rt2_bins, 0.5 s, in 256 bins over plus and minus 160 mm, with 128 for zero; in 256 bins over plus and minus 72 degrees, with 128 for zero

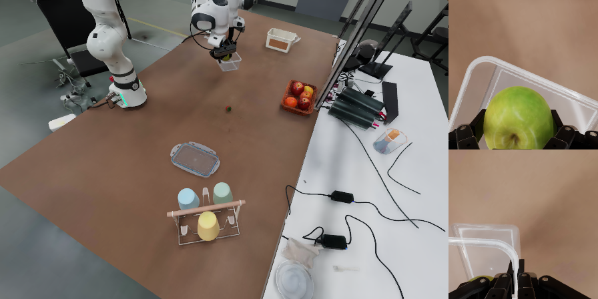R 339 -102 159, -10 29 -95, -68 -72 -15, 6. L 323 7 150, -2 1 -100, 94 -34 -2, 79. Camera 835 -1111 772, -22 55 -81, 89 45 6

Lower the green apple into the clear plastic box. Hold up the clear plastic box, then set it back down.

0 128 128 128 128 128 128 255 128 128 129 128 128 128 143
